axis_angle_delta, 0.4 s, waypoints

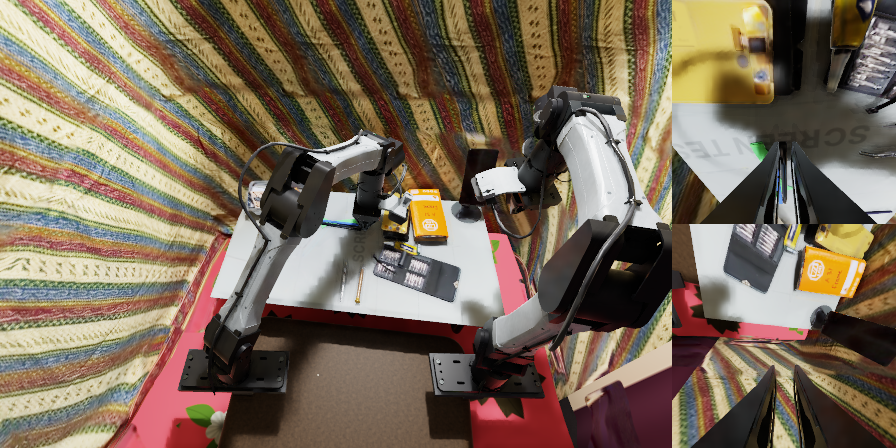R 260 -303 223, 20 -5 -98, 97 14 19, 21. L 367 -23 31, -1 2 -100, -99 17 1, 15. Camera -229 43 746, 64 1 -77, 2 -100 0

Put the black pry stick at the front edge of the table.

right rotation: 0.94 -0.28 0.20 0.1
left position: 0.4 0.4 -1.4; rotation: -0.20 -0.18 0.96 2.7; gripper: 1.4
